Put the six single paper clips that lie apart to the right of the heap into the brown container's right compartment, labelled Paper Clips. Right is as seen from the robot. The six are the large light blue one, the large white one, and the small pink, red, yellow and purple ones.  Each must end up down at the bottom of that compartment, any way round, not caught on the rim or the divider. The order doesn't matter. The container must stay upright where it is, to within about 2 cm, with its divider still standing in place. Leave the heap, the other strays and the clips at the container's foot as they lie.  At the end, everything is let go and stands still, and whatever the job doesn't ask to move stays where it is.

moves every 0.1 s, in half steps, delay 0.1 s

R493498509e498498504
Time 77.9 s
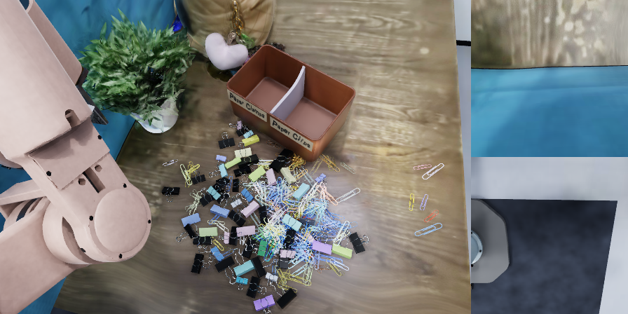C564 R640626257501600497598499479082e649590211 L436598302500600500478500402082e463567268

R474492534506498502500e493488517
R448486562512494503500e486478529
R420478584514492505500e479466544
R395470598517492507500e474454554
R378462605519492507500e470444558
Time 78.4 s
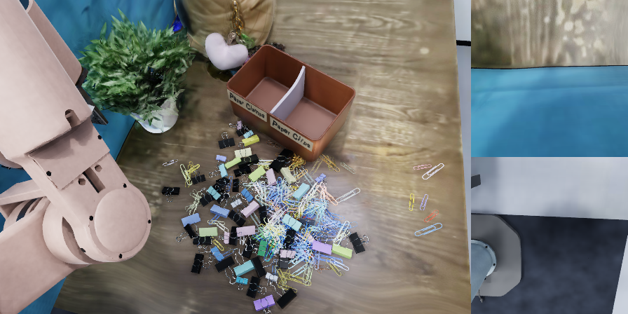C564 R624623273497600507598504482082e645584218 L436598302500600500478500402082e463567268

R367458600519494507500e468436561
R362456591519496507500e468430559
R366458580516496505500e468424555
R379464567514500505500e470422548
R394466558514502503500e471424542
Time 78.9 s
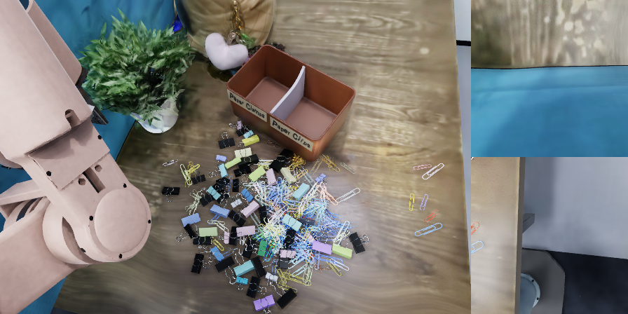C564 R590614295490597522598513484082e638568231 L436598302500600500478500402082e463567268

R413470547512504501500e474428534
R435476537510504501500e478438528
R458482529508504499500e483454519
R477488520e487470511
R491492509e494486506
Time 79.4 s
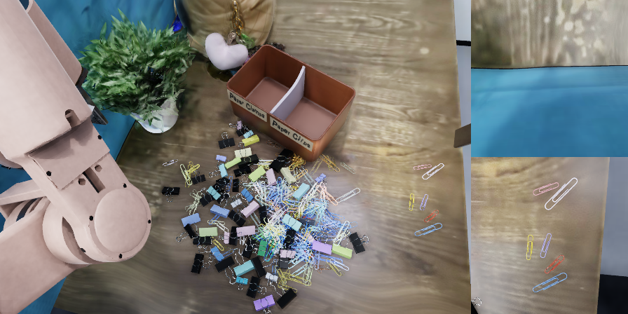C564 R574609303490595529597516481082e634556237 L436598302500600500478500402082e463567268

R498496504
R500498504
R500498504
R500496504
R500496504
R500498504
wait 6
Re500500500
R498504498500496498500e498502500
R496508496500490496500e496504500
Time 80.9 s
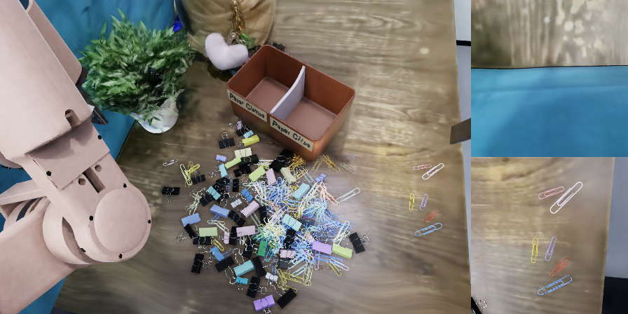C564 R574609303490595529597515482082e633555238 L436598302500600500478500402082e463567268

R496510496498486496500e496504500
R496514494498480494500e496506500
R493518492499476492500e494508500
R493520490499474492500e492510499
R491524489497470490500e490510501
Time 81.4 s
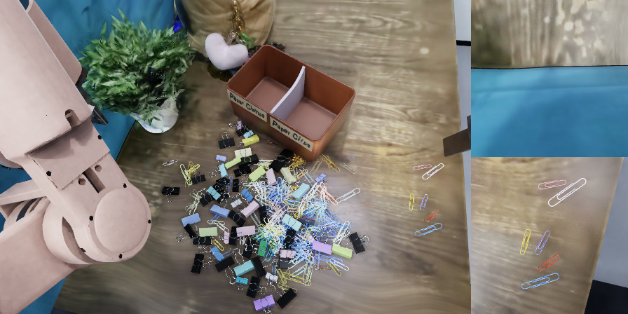C564 R572613301490596526600509503082e631556238 L436598302500600500478500402082e463567268

R491526487497466490500e488510501
R489528487497464490500e488510499
R489530487497462488500e486510501
R489530485497458488500e484512499
R489530483495456490500e484514499
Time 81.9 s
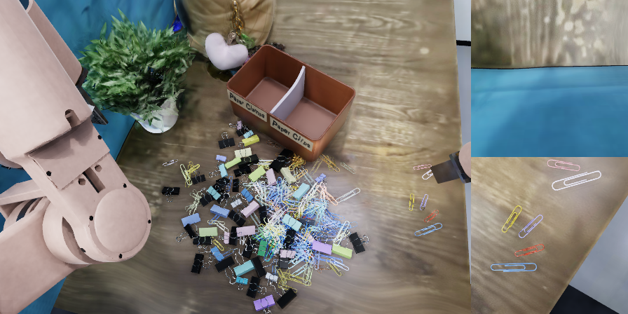C564 R570620298492598521592499539082e628558238 L436598302500600500478500402082e463567268

R489532481495456490500e484512499
R487534481495454488500e484512499
R487532481495452488500e482512499
R488532479495452490500e484514497
R488532479495452492500e486516497
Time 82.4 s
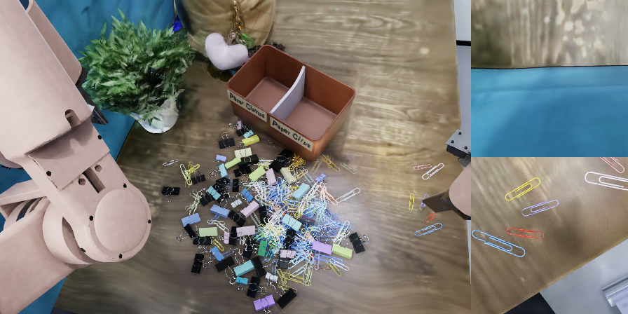C564 R567628293494599514565493576082e623562238 L436598302500600500478500402082e463567268

R488532479495454492500e484514497
R488532479495454492500e484512497
R488530479495454492500e482512497
R488528479495454492500e482512497
R488528479494456494500e484510497
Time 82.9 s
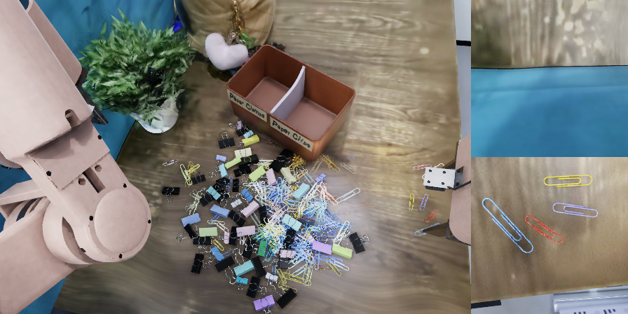C564 R564636288496600508523493597082e620565237 L436598302500600500478500402082e463567268

R491526481494460496500e486510497
R491524481496462496500e488510497
R491522483496464496500e488508497
R491520485496466496500e488508497
R493518484496470498500e488508497
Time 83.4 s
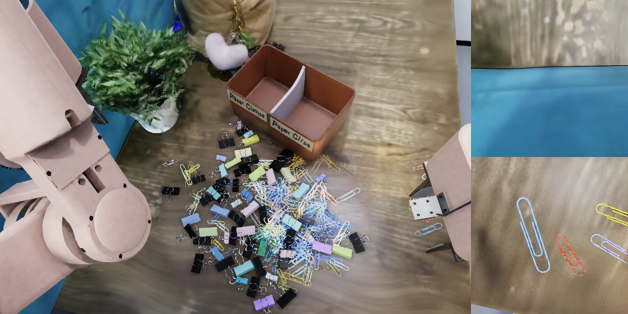C564 R562642283498600502486498599082e616567236 L436598302500600500478500402082e463567268

R493514486496474498500e492508497
R495512488498478498500e492506499
R495510490498484498500e496504498
R498508494498488498500e496502498
R498504496500494500500e498502500
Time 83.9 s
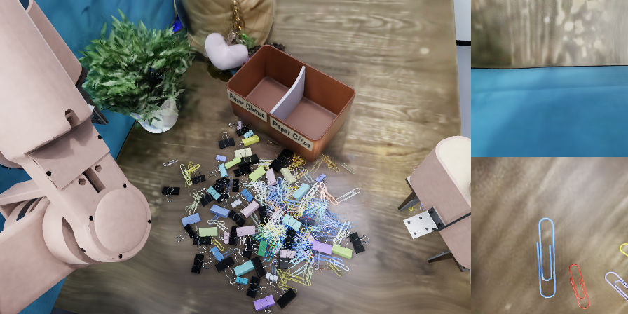C564 R560645281500600500467500595082e614569236 L436598302500600500478500402082e463567268

Re502502500
hold
hold
hold
hold
R500500500500500500460
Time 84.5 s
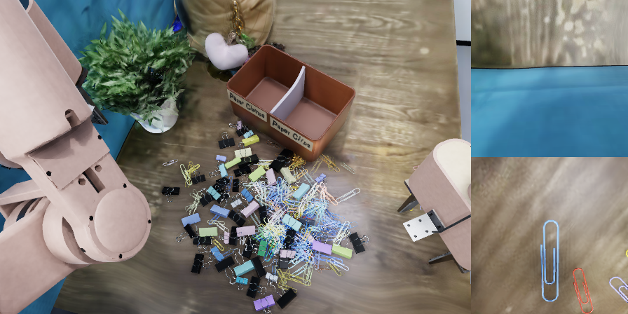C564 R561646280500600499467501594082e614569236 L436598302500600500478500402082e463567268

R498502502500498500460
R498504502500498500464
R502504500500500500476
R500502500500500500491
R500504500
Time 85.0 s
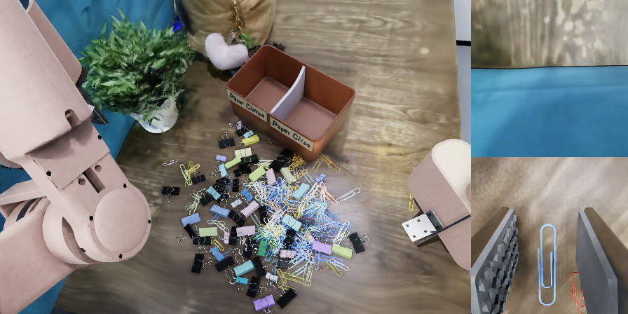C564 R560646280499600500466500594025e614569236 L436598302500600500478500402082e463567268

R500504500
R500504500
R500504500
R500506500
R500506500
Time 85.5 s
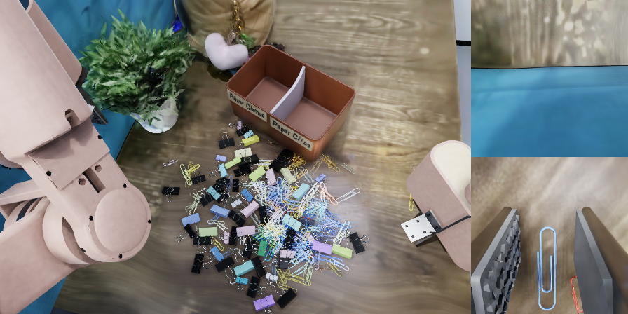C564 R560647280499600500467500594024e614570236 L436598302500600500478500402082e463567268

R500504500
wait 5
R500502500
R500502500
hold
hold
hold
hold
R500502500500500500485
R500502500500500500485
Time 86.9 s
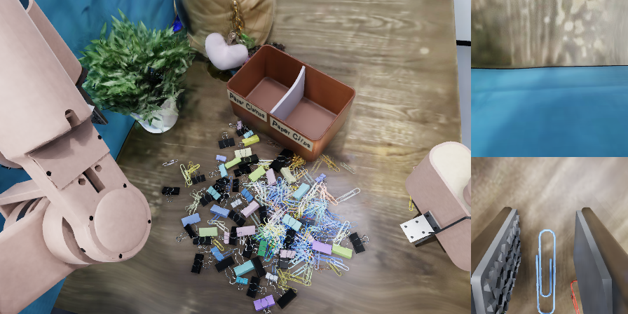C564 R560648281499600500466499594014e614570235 L436598302500600500478500402082e463567268

R500500498498500500494
R502500498
hold
hold
hold
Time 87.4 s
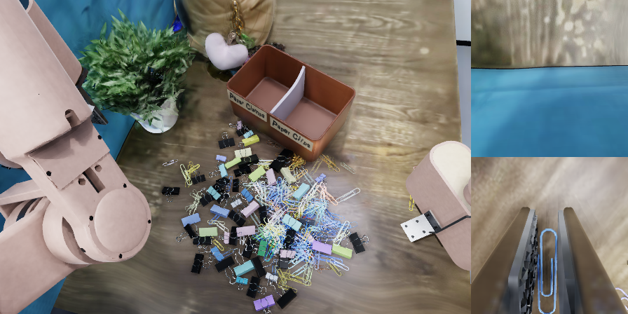C564 R561648280500600499466501594008e614570235 L436598302500600500478500402082e463567268

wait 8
R494492504502504502500
R491482509502506506500
R480470522505516514500
R470460534509526517500
R461452545509526519500
R452448554510526521500
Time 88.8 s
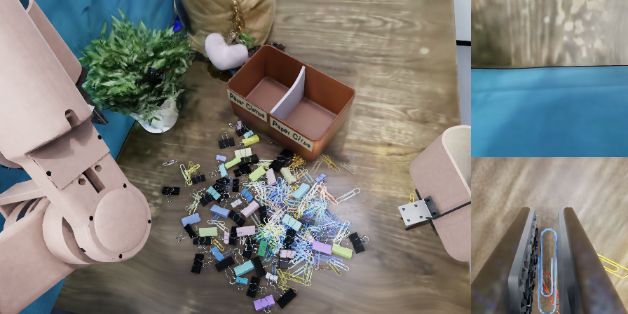C564 R555640287489599506483493598008e615569236 L436598302500600500478500402082e463567268

R448448556510528521500
R448448556510526521500
R448448556510526521500
R446448558512528521500
R446450558509526519500
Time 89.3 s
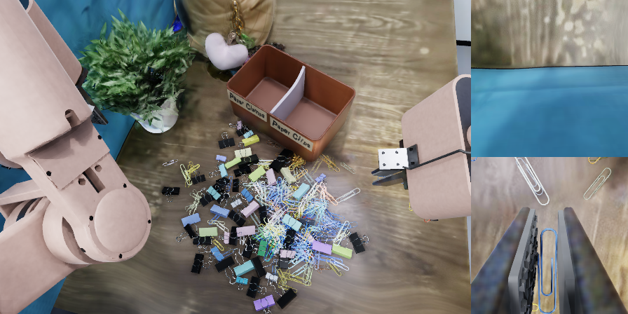C564 R540626302472594520512483598008e611566237 L436598302500600500478500402082e463567268

R446450558509526519500
R446450558510526521500
R446452556510526521500
R450454552510528521500
R452456550511526519500
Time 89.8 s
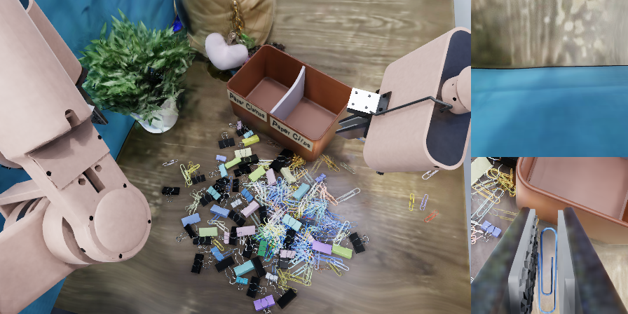C564 R527613318462585536541480589008e604564238 L436598302500600500478500402082e463567268

R463468539509522517500
R470474528507518516500e496498500
R485488515505510508500e502494502
R498496504
hold
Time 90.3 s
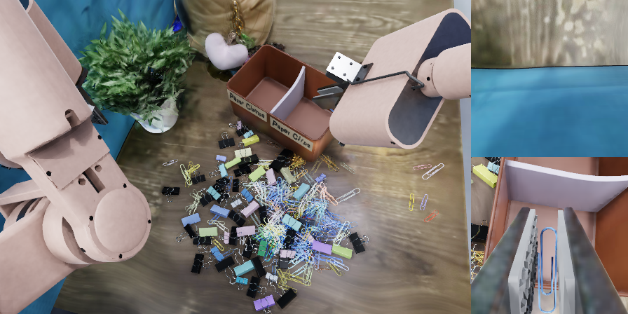C564 R521608324460579547555480581008e601564238 L436598302500600500478500402082e463567268

hold
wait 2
R496506504498502502500e494498500
R489518517496508506500e484498499
R482536531495514510500e470500496
R477554536491518513500e460500495
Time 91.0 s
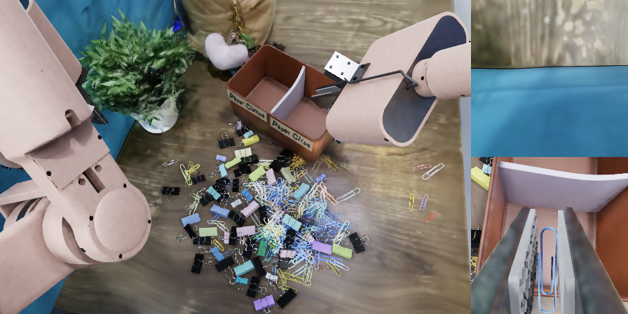C564 R519611328459578547560484578008e599563238 L436598302500600500478500402082e463567268

R476572534489522515500e453498493
R476580526491524515500e451498492
R479584516491522511500e451498490
R482578503490518507500e451494490
R486564495492514505500e463496491
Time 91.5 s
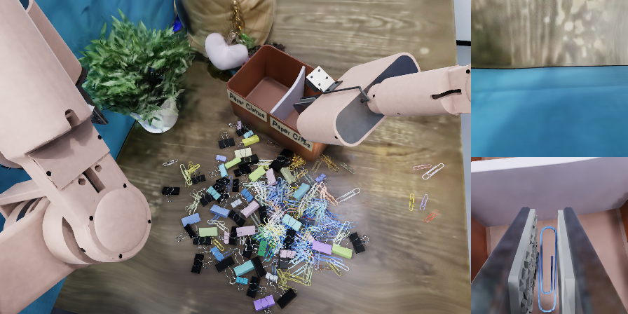C564 R514632335460578549576498565008e588563236 L436598302500600500478500402082e463567268

R492540495496508502500e477498494
R496516496e492500499
hold
hold
hold
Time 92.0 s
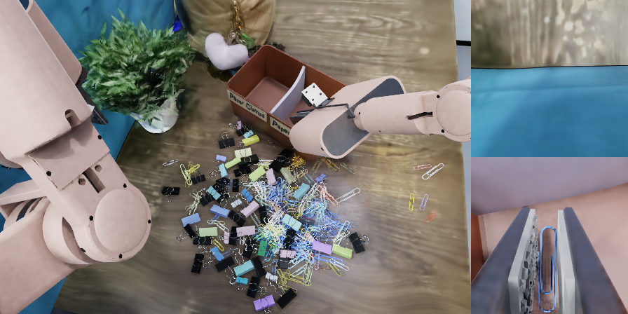C564 R514638334461578549579500562008e584563235 L436598302500600500478500402082e463567268

hold
R500500500500500500510
R500498500500500500510
hold
hold
hold
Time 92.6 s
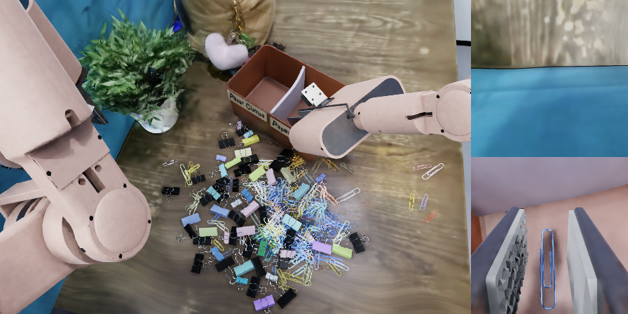C564 R514637334461578549579500562017e586563235 L436598302500600500478500402082e463567268

hold
R506484494
R509468487
R521452480495512508500
R528438474487526517500
R540436471485528515500
